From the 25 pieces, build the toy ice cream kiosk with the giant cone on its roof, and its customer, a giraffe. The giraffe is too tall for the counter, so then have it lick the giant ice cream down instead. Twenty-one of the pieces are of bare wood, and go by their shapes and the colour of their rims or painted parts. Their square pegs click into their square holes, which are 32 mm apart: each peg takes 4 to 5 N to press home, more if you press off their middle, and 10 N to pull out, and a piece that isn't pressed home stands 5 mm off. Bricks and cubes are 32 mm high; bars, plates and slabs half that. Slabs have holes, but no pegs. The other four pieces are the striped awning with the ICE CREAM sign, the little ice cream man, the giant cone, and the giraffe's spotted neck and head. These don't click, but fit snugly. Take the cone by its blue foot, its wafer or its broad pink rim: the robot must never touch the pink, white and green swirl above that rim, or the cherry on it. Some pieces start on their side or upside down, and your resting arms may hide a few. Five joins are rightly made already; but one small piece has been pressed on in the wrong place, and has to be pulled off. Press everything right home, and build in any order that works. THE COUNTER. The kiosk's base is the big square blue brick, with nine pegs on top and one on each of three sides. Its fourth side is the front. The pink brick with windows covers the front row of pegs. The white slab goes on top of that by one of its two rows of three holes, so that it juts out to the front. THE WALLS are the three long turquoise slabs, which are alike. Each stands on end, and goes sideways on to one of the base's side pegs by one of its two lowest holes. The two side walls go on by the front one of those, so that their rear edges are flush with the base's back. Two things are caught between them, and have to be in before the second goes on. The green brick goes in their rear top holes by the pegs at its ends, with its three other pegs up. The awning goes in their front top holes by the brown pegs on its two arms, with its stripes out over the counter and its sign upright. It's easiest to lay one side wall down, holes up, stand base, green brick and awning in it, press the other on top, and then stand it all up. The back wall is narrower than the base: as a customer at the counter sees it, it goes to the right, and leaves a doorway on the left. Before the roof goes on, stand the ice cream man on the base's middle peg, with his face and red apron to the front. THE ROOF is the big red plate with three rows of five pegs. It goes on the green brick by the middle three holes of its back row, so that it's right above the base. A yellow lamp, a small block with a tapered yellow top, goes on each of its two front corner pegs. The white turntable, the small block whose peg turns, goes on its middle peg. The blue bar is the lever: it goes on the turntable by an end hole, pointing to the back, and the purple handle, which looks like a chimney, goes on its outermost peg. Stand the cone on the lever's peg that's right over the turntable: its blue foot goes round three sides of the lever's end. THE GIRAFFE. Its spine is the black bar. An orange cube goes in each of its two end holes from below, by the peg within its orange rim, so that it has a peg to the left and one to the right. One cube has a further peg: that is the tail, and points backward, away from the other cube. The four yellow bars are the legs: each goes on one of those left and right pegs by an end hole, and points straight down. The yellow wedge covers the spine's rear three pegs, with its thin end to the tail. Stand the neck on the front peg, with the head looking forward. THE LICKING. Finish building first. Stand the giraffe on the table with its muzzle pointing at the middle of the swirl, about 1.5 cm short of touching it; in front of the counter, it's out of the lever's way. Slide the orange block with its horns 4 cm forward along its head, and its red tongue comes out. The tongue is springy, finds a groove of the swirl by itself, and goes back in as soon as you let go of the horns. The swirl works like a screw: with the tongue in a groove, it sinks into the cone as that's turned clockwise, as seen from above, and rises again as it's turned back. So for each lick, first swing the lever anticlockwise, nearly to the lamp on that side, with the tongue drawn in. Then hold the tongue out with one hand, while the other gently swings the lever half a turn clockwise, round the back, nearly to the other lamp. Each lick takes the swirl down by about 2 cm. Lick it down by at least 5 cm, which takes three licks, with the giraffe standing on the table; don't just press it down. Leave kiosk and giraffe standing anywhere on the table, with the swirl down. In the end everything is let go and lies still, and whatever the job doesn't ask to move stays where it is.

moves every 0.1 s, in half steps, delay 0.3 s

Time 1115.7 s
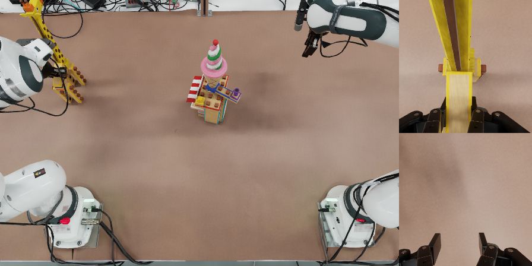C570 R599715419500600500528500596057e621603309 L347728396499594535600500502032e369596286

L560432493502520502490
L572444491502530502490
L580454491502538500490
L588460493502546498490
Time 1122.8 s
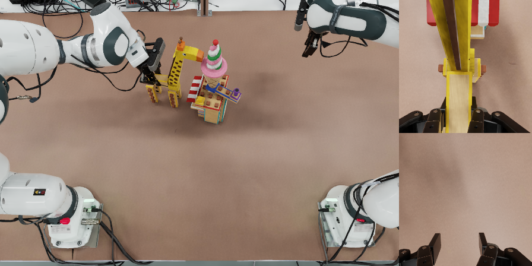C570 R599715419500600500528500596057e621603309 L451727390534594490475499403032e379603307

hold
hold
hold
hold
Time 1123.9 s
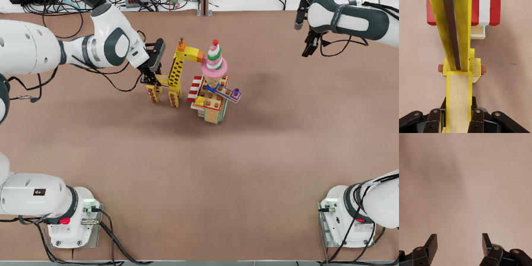C570 R596711417498600501527500596066e622601306 L451728391534593491475500403039e379604307

R461450431502510506500 L496496498
R467460441502510506500 L496496496
R461460437504510508500 L492492496
R455462435504510510500 L490488496
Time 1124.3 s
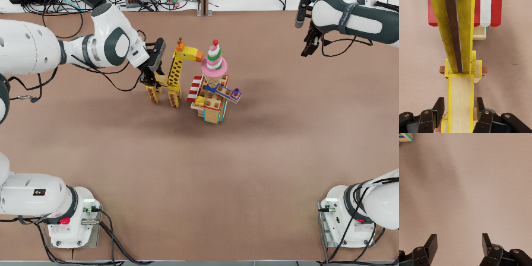C570 R592703410494600502528499596066e625598298 L452728391534593491475500403050e379604307

R447462429506512512500 L488482496
R455470443506512512500 L488482494
R449472441506512514500 L482476494
R445474439506514516500 L478468492
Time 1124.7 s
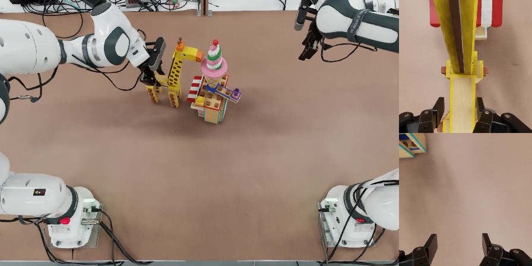C570 R586697401490599504530499595066e630595289 L452727392535593492475501403050e379604307

R437474433508514516500 L474460490
R449478443506512514500 L472462490
R445478441506512514500 L472464490
R441478439506514516500 L474466488
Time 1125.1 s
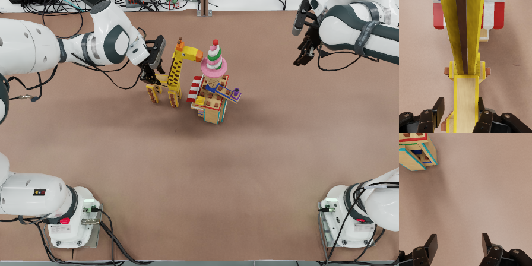C570 R578693393483598508534498594066e634594281 L452725392535593492475501403050e379603306

R433476435508514518500 L474468488
R445480447506512514500 L476472488
R443482445506512514500 L474458488
R437482445506512514500 L470444488
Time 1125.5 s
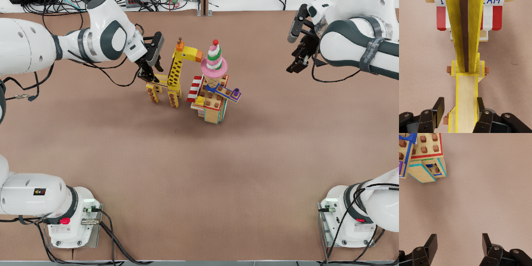C570 R570691384476596512537498593066e638594273 L451722393535594492475501403050e379602304

R427482439506512516500 L466428487
R439484449504512512500 L468436487
R437486451504510512500 L470428486
R433486453504512512500 L474420484
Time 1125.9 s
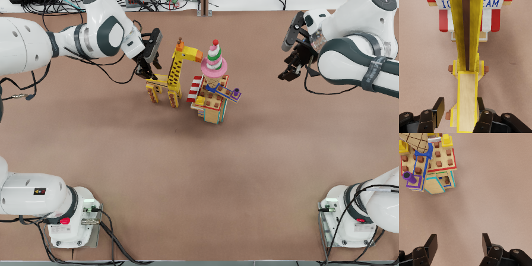C570 R561689376471594516540497592066e641595268 L449716394534594492474501403050e378601302

R421488449504512514500 L474410484
R435488457502510510500 L478424486
R429492463502508508500 L480420484
R422494471500508506500 L482418484
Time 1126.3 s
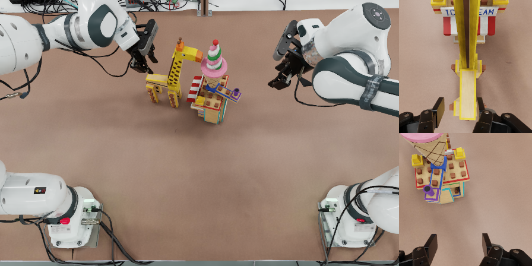C570 R552688369466592519543497590066e643595264 L447706394534594492474501403050e378599297

R408498473500506506500 L484410484494498500500
R420500481498506504500 L486426484494498500500
R424510497498506502500 L488420484
R426516513496506502500 L488416482
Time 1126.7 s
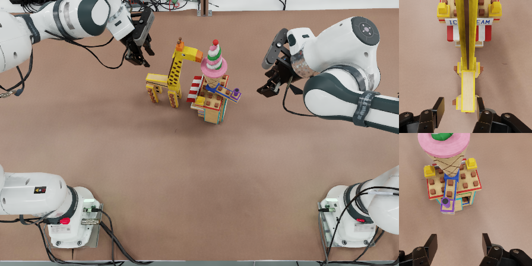C570 R543688362464591521544497590066e642595264 L446695394534594492474501403050e378598293

R422520525496506502500 L488408482
R428524527496504502500 L490400482498498508500
R434524527496504500500 L492396482500498512500
R444524525496504500500 L492400484502498518500
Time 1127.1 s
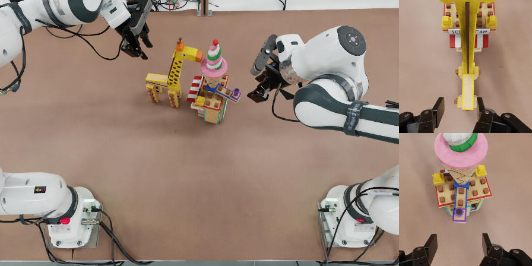C570 R535689360463590522545497589066e639595266 L447684394534594492474501403050e378597290

R452518521496506502500 L500402482504500524500
R458512517498506502500 L508406480504500526500
R464510513498506502500 L514410482504500528500
R468504511 L528418480504500528500
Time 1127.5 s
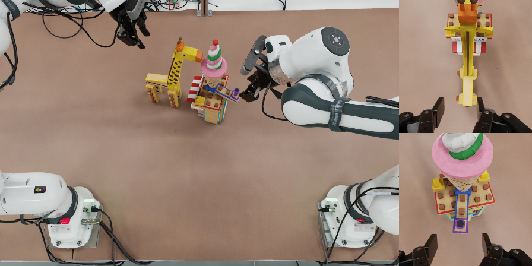C570 R530693363463591521544497590066e634594271 L447669393529596494475501403050e378597288

R470502510 L542428483504500528500
R472500510 L552438487502500526500
R472500510 L568460489500502524500
R472500510 L578476489498502522500
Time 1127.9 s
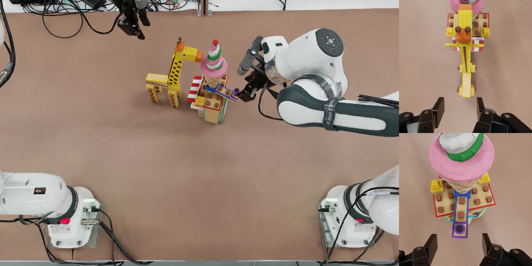C570 R529694363463590522545497589066e633594272 L452655390516599498475502403050e380597289

R472500510 L580488491498500518500
R476502510 L556496497496500514500
R484504508 L546504499496500510500
R494504508 L536508501496500506500
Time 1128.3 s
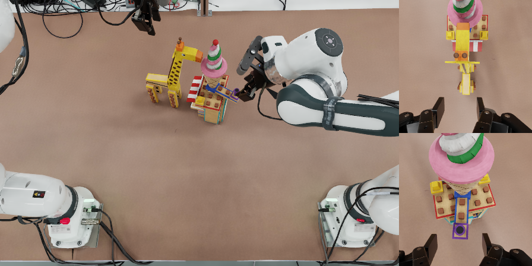C570 R528694364463590522546498589066e632594273 L463648386505600502475503403050e384599294

R502502504 L532510497496500506500
R506498502 L530510494496500506500
R508496500 L524510492498500506500
R508494500 L518510494498500506500
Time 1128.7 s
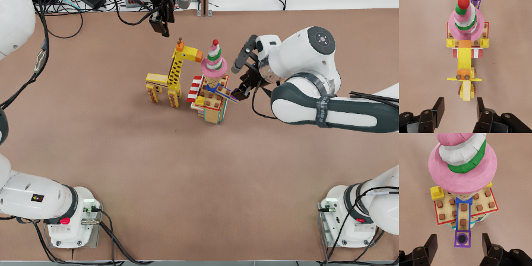C570 R525695365463590521547499588066e630594275 L471649385503600501475502403050e387602301

R508496500 L512510496
R508496500 L510510498
R508496500 L506508498
R508496498 L506510498
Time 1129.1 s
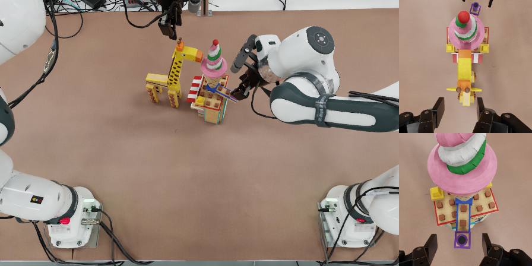C570 R525695365463590521547499588066e629594275 L476651384502600501475501403050e389604303

R508496498 L506510498
R510496498 L504508500
R510496498 L502506502
R510496498 L500504502
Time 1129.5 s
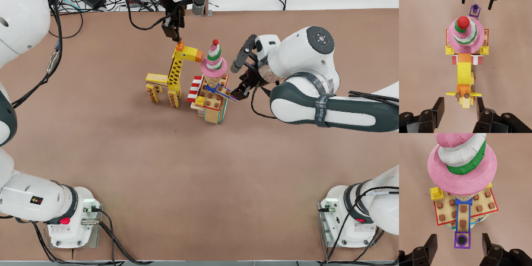C570 R525694365463590521547499588066e629594275 L477652384501600501475501403050e390604304

R510496498 L498502504
R510496498 L496502502
R510496498 L496502502
R510496498 L496502502
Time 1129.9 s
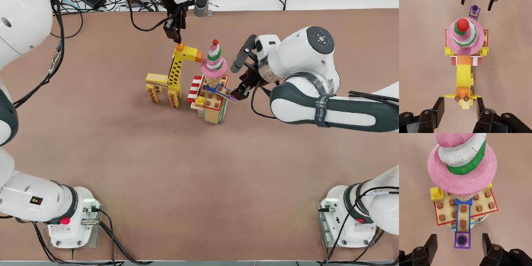C570 R525694365463590521547499589066e630594275 L478652383501600500475501403050e390604304

R508496498 L496502502
R508496498 L496502502
R508496498 L496502502
R508498498 L496502502
R508498498
R508500498
R508500498
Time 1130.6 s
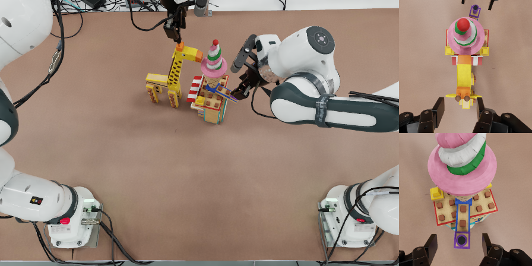C570 R525694365463590521546498589066e630594275 L478653384501600501475501403050e391605304

R508500498
R508500498
R508500496
R508500496
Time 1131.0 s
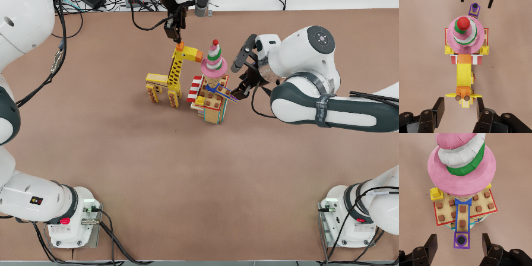C570 R525694365463590521547498588066e630594275 L478653384500600500475500403050e391605305

R508500496
R506502496
R506502498
R504502498
R504500498
hold
R504506498 L498504500
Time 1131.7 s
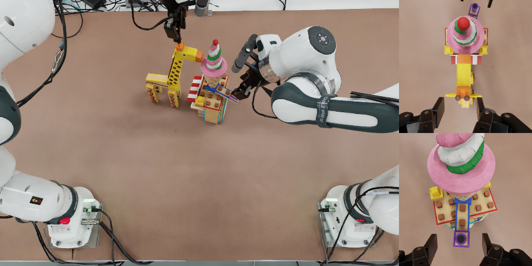C570 R525694365463590521547498588066e630594275 L478653384500600500475500403050e391605305

R506514498 L496510498
R506528498 L498522498
R504538500 L498536498
R500548502 L500546498
R496556502 L500552500
R490560504 L500550498
R486562504 L498544498
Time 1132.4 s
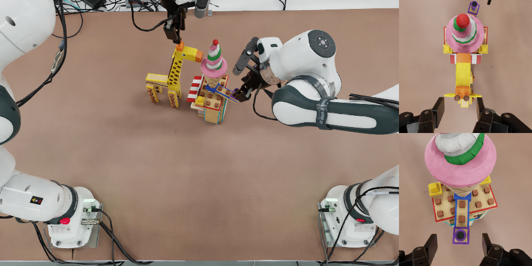C570 R527697364464591522547498588066e630594275 L477656384499600499475499403050e391605306

R484556504 L498536496
R482550502 L496528494
R482540500498496502490 L496520494
R482534500498496502490 L494514494
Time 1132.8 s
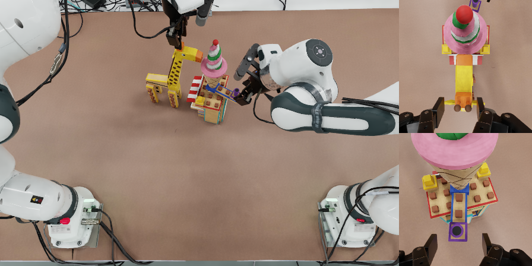C570 R528704365464591523548497588066e628594277 L478663384499600499474498403050e390605306

R482526500498496502490 L494508494
R482522500 L494506494
R484522502498492504500 L494504494502500496491
R486524504498490504500 L494502494502500496491
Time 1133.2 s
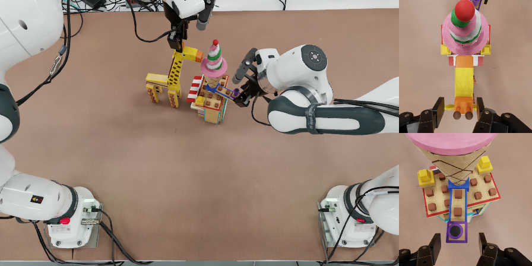C570 R528708365465591522548497587056e626594279 L478665384499600499474498403050e390605306

R490524510498484504500 L494500494502500496485
R492524516498480502500 L494500492502500496494
R494524524498474502500 L494500492502500498489
R494526530498468502500 L494500492502500498495
